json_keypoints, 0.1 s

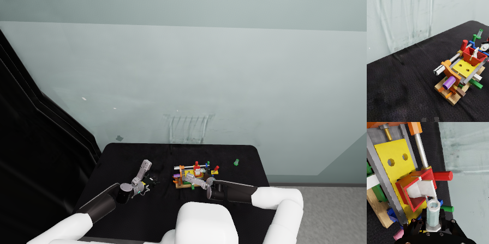R 520 -73 148, 81 14 -58, 59 -17 79, 20. L 432 235 177, 66 -42 -62, -54 -84 0, 13. Camera -79 65 1197, 70 2 -71, 5 -100 3
{"right": {"points": [423.3, -89.9, 217.3, 508.1, -69.5, 132.5, 531.8, -76.4, 163.9]}, "left": {"points": [353.0, 285.9, 251.7, 423.2, 221.4, 177.1, 440.9, 249.0, 177.0]}}

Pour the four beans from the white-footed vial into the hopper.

{"right": {"points": [418.8, -76.8, 216.1, 512.9, -69.3, 141.2, 524.0, -70.1, 157.8]}, "left": {"points": [353.0, 285.9, 251.5, 423.2, 221.2, 176.9, 441.0, 249.0, 176.8]}}
